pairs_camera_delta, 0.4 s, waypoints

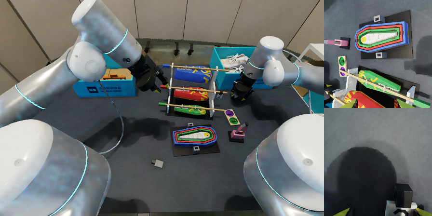R 492 -76 971, 0 61 79, -73 -54 41, 64. L 8 -86 648, 57 49 65, -82 37 44, 40. Camera 736, 0 -61 -79

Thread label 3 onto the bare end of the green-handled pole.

R: position x=-1 y=+1 z=+0 rotation rx=-0.3 ry=-0.2 rz=-0.1 grip=-64 | L: position x=+0 y=+0 z=+0 rotation rx=+0.1 ry=+0.1 rz=+0.4
